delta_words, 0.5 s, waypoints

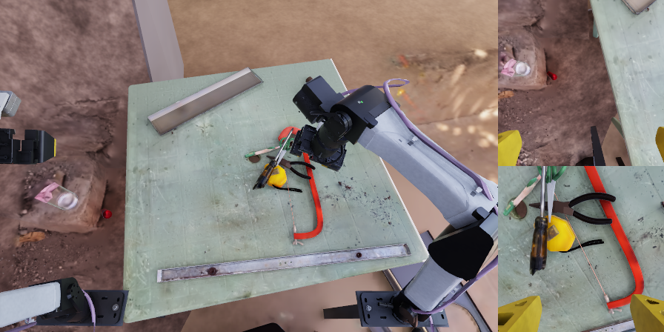R 153 575 347, -7 97 24, 93 15 -33, 61. L -458 469 306, -1 88 48, 100 1 -1, 94. Camera 782, 0 87 49, 100 0 0

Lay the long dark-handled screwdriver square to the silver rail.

R left 90 down 37 away 11 tipnear 6 cw 8 tipleft 1 close 5
